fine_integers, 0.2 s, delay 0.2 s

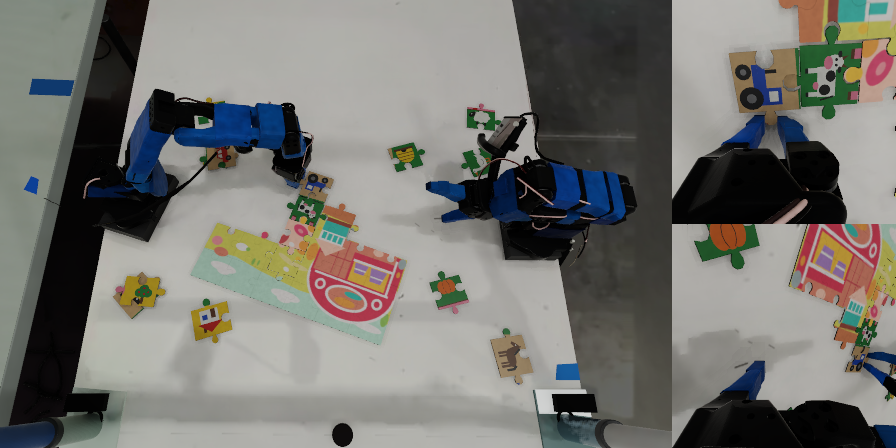R -4 -168 58, -2 58 -82, -7 81 58, 114. L 54 69 13, 0 0 -100, -94 34 0, 10. Camera -262 -18 636, 37 2 -93, 8 -100 1
-442,-16765,5804,-1127,29850,9523,11371,5369,6925,1294,18043,-25707,-13,991

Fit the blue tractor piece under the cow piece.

-442,-16765,5804,-1127,29850,9523,11380,5428,6853,1299,18036,-25688,70,2334
